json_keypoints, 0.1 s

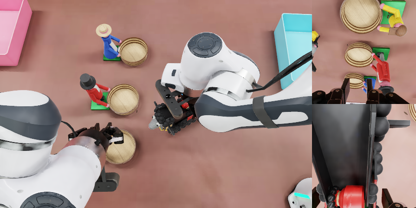R 286 -84 135, -1 0 -100, 85 53 -1, 88. L 168 165 263, 57 4 -82, -6 100 0, 26. Camera -4 -1 896, 36 3 -93, 3 -100 -2
{"right": {"points": [287.1, -84.8, 255.2, 239.8, -112.7, 135.6, 331.4, -56.2, 134.7]}, "left": {"points": [99.4, 161.2, 361.2, 166.6, 188.5, 262.8, 169.4, 142.3, 262.8]}}

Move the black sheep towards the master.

{"right": {"points": [284.9, -85.0, 250.2, 239.3, -112.6, 130.0, 330.9, -56.6, 130.3]}, "left": {"points": [99.7, 161.3, 361.1, 166.9, 188.5, 262.8, 169.8, 142.7, 262.8]}}
